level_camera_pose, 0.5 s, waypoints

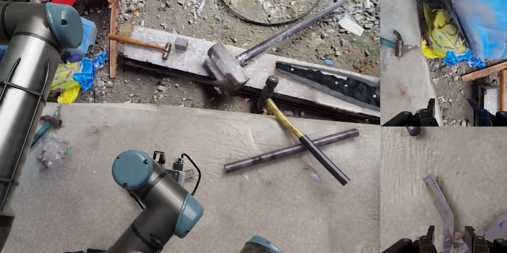R -137 808 53, 0 100 0, -18 0 -98, 48. L -394 664 400, 0 100 -1, 27 1 96, 48. Camera 911, -5 97 25, 100 6 0
R466702263500600500482500402048 L402666350500600499527501596048

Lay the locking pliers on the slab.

R472693263500600500482500402049
